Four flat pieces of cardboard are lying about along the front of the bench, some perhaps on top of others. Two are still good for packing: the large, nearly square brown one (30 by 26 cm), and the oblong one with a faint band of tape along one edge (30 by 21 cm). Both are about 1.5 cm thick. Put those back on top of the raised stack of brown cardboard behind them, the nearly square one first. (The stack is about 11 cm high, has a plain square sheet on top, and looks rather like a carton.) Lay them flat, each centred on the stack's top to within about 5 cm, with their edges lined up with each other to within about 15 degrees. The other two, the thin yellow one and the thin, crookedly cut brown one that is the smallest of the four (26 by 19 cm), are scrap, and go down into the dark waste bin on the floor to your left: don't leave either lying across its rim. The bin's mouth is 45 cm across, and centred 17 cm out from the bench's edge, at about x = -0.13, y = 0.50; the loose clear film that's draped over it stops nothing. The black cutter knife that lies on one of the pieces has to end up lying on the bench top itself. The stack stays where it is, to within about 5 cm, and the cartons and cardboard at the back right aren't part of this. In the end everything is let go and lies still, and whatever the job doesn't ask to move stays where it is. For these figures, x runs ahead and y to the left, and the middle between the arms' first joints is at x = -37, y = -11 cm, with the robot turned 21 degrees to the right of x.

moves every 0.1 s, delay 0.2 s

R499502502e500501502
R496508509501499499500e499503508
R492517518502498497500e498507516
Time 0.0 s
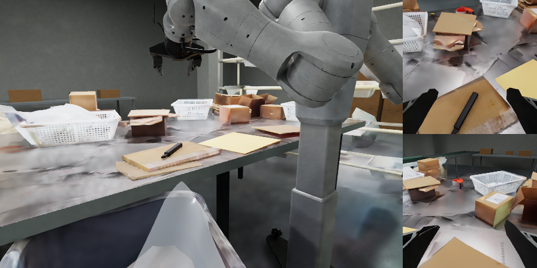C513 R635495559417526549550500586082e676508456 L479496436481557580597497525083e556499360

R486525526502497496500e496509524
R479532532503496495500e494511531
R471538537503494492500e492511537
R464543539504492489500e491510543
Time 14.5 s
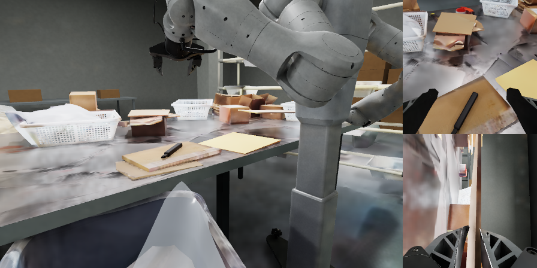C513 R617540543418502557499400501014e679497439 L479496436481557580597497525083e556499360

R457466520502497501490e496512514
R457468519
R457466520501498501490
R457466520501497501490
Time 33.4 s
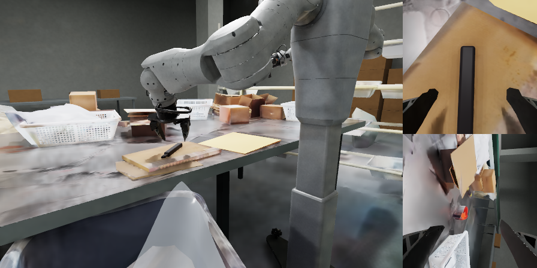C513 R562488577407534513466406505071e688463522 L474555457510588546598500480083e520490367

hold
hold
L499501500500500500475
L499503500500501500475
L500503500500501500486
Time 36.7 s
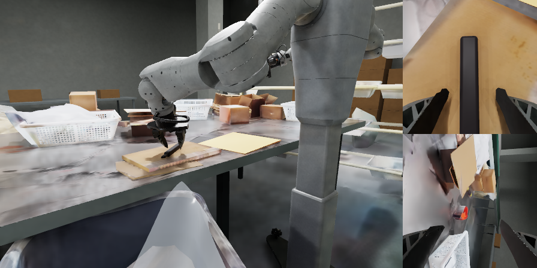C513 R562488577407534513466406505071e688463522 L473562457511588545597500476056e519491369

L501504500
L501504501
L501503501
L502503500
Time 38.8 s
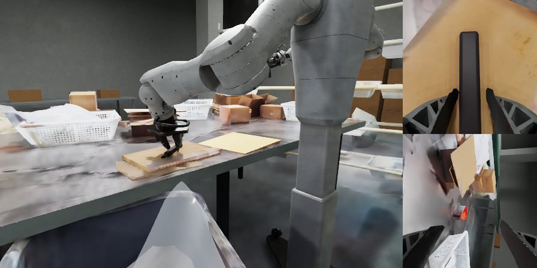C513 R562488577407534513466406505071e688463522 L473565457511588545597500476029e519492370

L491467494500500500480
L480464488500500501480
L473471483500500500480
L469474480
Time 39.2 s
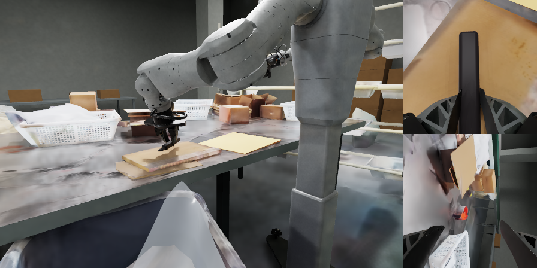C513 R562488577407534513466406505071e688463522 L470557456511588546597500476021e517490369

L467473480
L479482489e490482498
L492493497e495489498
L501500498
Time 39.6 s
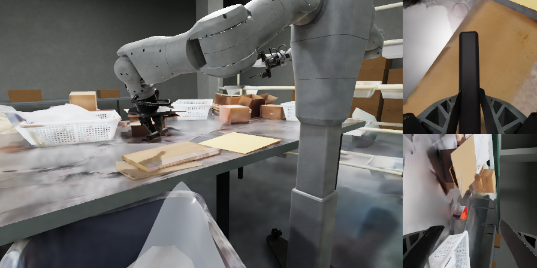C513 R562488577407534513466406505071e688463522 L459547448511588546597500476021e513484368

L502501499
hold
hold
hold
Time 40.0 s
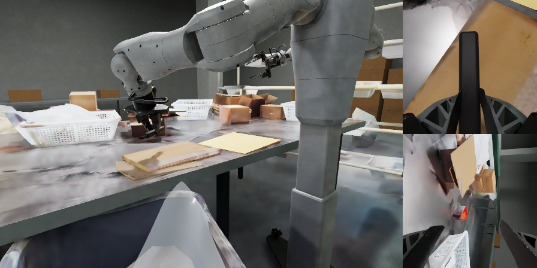C513 R562488577407534513466406505071e688463522 L458547448511588546597500476021e512482368

L492500498500498501490e500502501
L470502491501490503490e502508504
L446506481502479504490e503517509
L433512471502471504490e504524515
L434519465503468502490e504527520
L446527465503468499490e503527524
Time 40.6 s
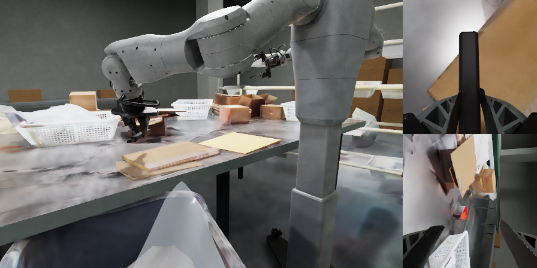C513 R562488577407534513466406505071e688463522 L443549441498589546600505496021e513485370

L462532469503471496490e501524525
L478530479503478495490e500519523
L489521490502487496490e499511516
L496508499502495498490e499505508
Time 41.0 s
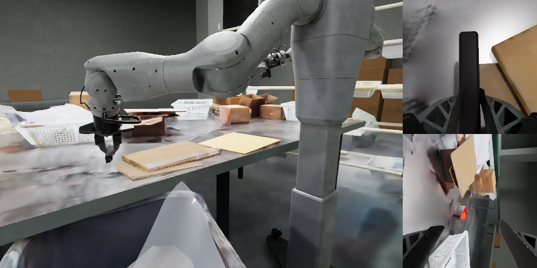C513 R562488577407534513466406505071e688463522 L424560426480588542593503536021e514494378

L499501501
hold
hold
L501501501
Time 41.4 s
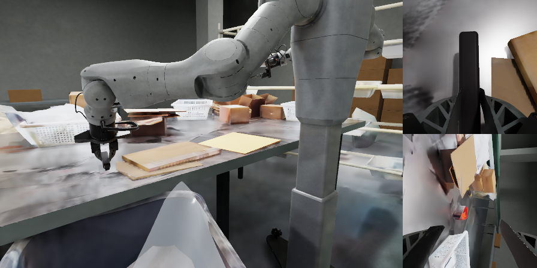C513 R562488577407534513466406505071e688463522 L422563424479588542590500544021e513497381

L501501501
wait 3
L500506501
L500512500
L501516500
L500512500
L500506501499500500530
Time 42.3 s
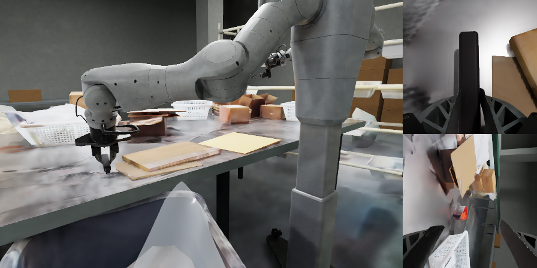C513 R562488577407534513466406505071e688463522 L422567424479588543590500544021e513498382

L500501501499500500530
L500500501500500500524
L500500501500500500505
hold
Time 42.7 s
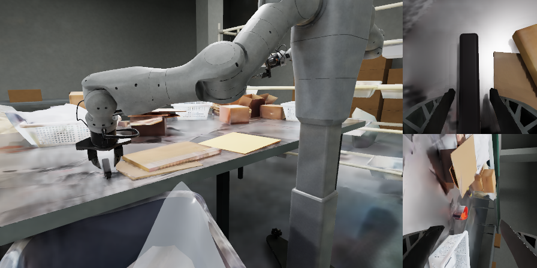C513 R562488577407534513466406505071e688463522 L422569424479588542590500544047e513498383

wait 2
L500479500
L500458500
L497445498
L498446497
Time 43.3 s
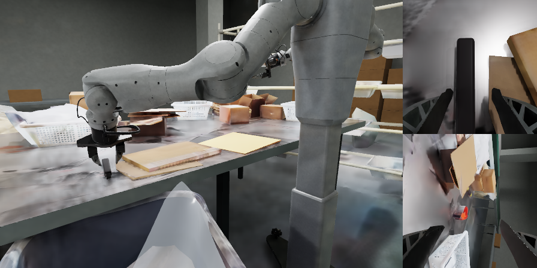C513 R562488577407534513466406505071e688463522 L423564425480588543590499544049e513497382

L498468497
L498489497
L501501498
hold
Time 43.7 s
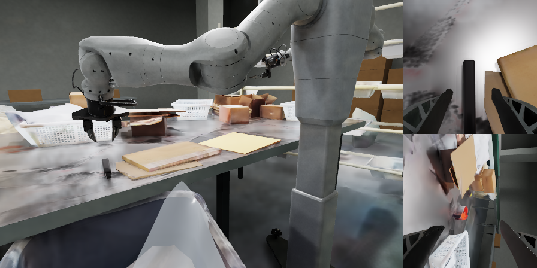C513 R562488577407534513466406505071e688463522 L422547425479588543590500544049e512492377

hold
L501502503499502501500e500500500
L504506513496508503500e499502504
L509512528492516506500e497504510
L514516545490524509500e495506515
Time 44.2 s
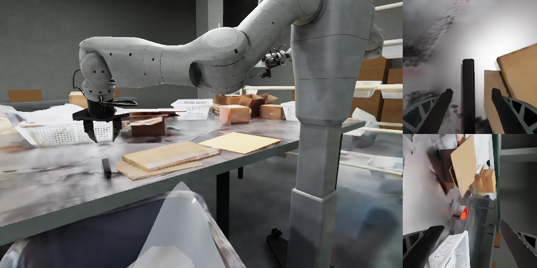C513 R562488577407534513466406505071e688463522 L423548425480589541591502541049e512493377

L518517558489530511500e494507519
L522515566488534514500e493507522
L525510573489537516500e492507524
L530507575490538516500e492506525
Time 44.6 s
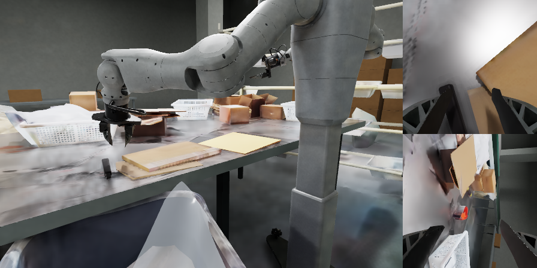C513 R562488577407534513466406505071e688463522 L428556443481592533598519505049e510495382

L532503572491537516500e492504525
L533499566492535515500e492502523
L530497557494530513500e493501520
L524496544497523510500e495500515
